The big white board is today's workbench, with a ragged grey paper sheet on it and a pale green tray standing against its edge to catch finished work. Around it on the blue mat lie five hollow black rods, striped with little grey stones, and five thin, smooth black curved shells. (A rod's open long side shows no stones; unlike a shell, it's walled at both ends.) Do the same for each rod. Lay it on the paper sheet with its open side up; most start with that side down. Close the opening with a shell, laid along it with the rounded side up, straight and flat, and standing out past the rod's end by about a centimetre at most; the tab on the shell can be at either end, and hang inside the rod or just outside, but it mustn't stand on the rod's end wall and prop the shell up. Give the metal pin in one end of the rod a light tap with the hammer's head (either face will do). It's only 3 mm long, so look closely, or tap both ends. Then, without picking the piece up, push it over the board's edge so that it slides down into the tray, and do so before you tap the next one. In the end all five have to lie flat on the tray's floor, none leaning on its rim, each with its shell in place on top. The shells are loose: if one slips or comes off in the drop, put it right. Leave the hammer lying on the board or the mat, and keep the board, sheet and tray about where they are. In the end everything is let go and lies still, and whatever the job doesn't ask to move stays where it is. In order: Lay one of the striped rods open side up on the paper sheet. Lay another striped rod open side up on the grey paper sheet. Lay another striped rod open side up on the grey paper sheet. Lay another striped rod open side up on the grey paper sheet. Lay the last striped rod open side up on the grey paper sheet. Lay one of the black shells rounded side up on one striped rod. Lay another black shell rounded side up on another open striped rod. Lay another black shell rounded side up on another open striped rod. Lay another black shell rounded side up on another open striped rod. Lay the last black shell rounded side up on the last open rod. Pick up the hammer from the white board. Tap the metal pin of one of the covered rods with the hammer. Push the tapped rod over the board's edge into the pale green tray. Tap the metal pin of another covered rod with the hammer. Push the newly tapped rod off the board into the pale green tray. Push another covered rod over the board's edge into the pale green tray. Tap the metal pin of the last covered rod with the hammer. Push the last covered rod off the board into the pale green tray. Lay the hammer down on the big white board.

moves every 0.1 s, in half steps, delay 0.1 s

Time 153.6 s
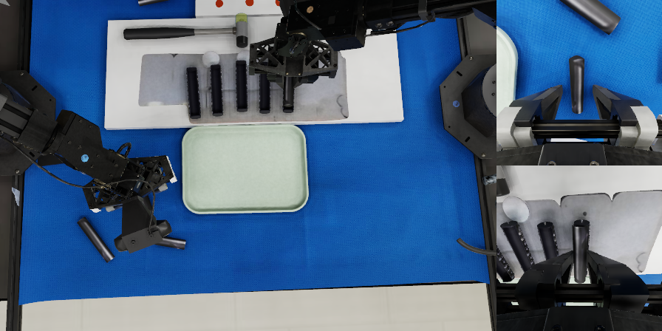C579 R520725332499600496600501496015 L450734281500600500407500463041

R500498504500498498504
hold
R500498502500498500490
R498498504
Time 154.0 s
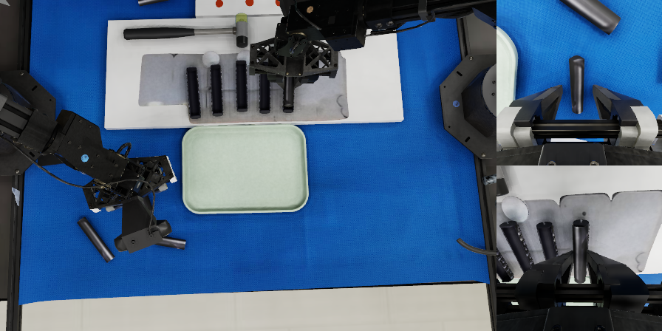C579 R521725332500600496600500496015 L450734281500600500407500463041

R498498504500500500504
R500498504
R500498504500500500490
R500498504
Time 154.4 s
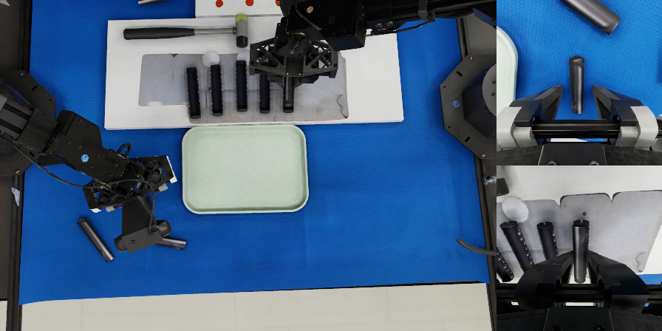C579 R520725332500600496600500496015 L450734281500600500407500463041

R500498502500500500504
hold
R500498504500500500521 L500498500500500500468
R500498504500500500521 L500500500500500500468
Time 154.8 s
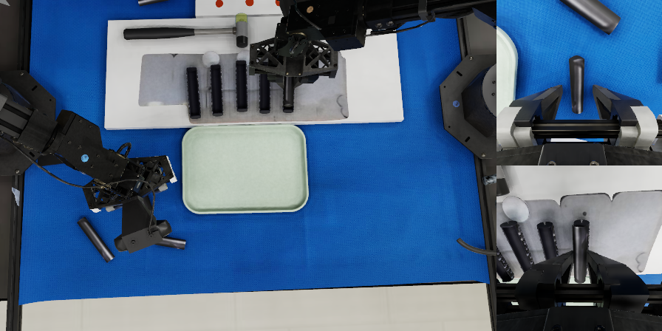C579 R520725332499600496600500496019 L450734281500600500407500463036

R500498504500500498514 L500500500500500500480
R500498504 L500500500500498500494
L500500500500500500494
R500498504 L500500500500500500494
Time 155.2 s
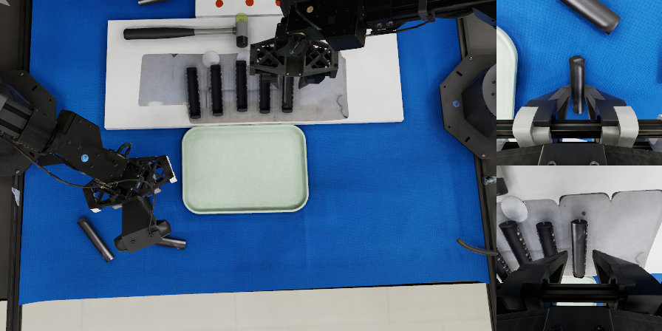C579 R521725332500600496600500496036 L450734281500600500407500463016

R498498506
R498498504
R498498506
R496476502502500502500
R496456500
R516440495
R539434490500500500500
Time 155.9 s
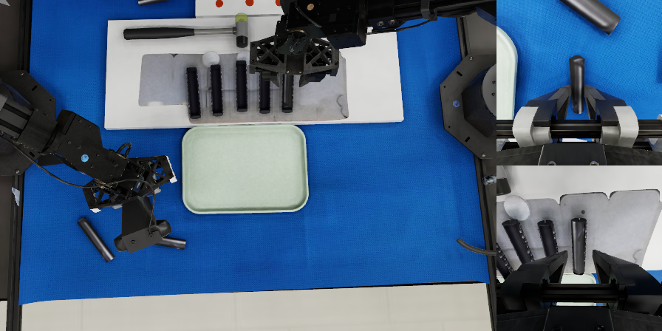C579 R521722332500600496600500496036 L450734281500600500407500463016

R559444485 L506480502
R571458481 L512460505
R571472479 L523436513500502496490
R565478481 L533424522500504494490
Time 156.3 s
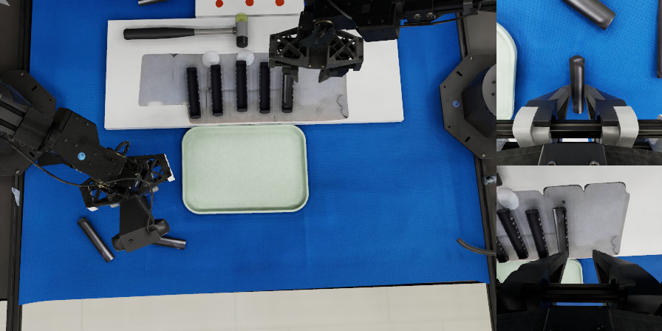C579 R530712330500600496600500496036 L449731282498600501407499464016

R549486484 L533436522500504494490
R549490486 L538444534500506496490
R553490487 L544446544502508496490
R545492488 L540454540502506496490
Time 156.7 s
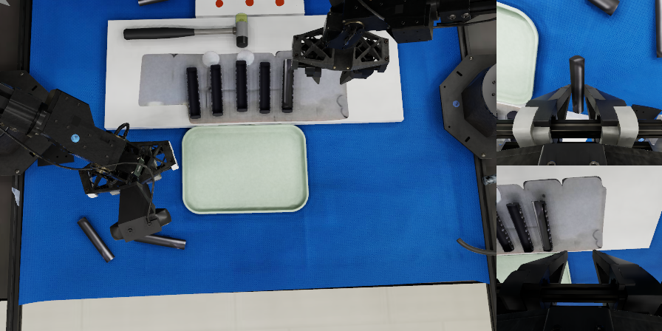C579 R538710328500600496600500496036 L452722286499600501406500467016

R545496486 L540462548502506496490
R549496486 L543464558502508496490
R539498490 L536472548502506496490
R541500490 L534482552502506498490
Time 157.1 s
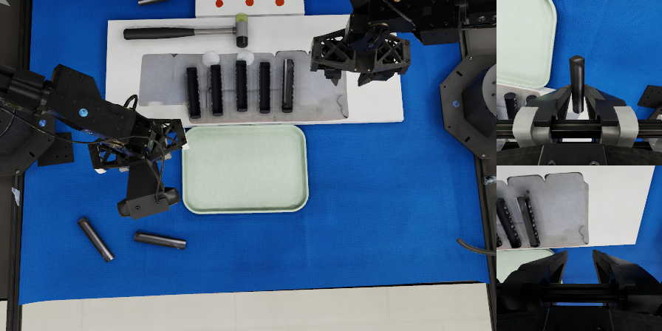C579 R546707327499600496600501496036 L458716296499600503404500472016

R547502488 L533490560504510500490
R551502488 L535492572504508500490
R551504488500500494500 L534490574504508498490
R545508488498500496500 L531486570504508498490
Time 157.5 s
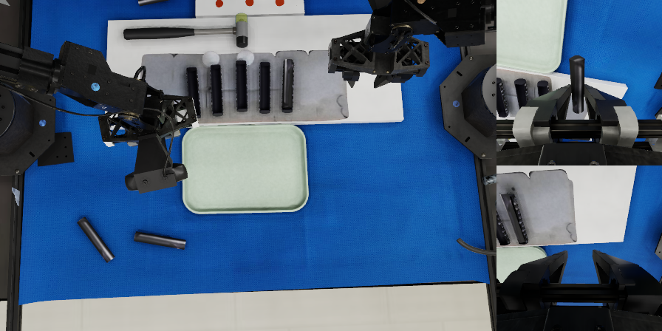C579 R553707325499600496600501495036 L461715306498600505402499478016

R539514486 L527486567502508498490
R531522489 L523486563502506500490
R524528491 L521484561504506500490
R520534493 L515484557504506500490
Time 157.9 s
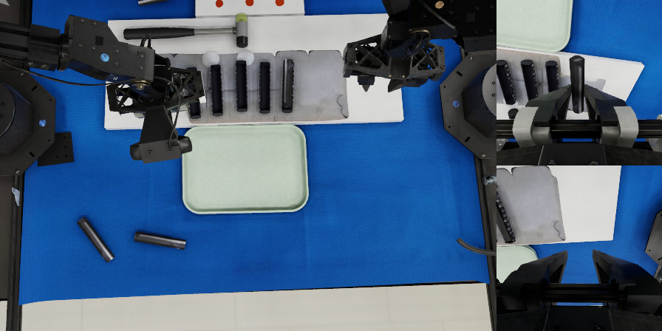C579 R559708324499600496600501495036 L464713317498600507401499484016

R516536495498498494500 L513482553502506498490
R512532497498498494500 L514484549502504498490
R510528496498498494500 L512486547502504500490
R508520498 L508496540
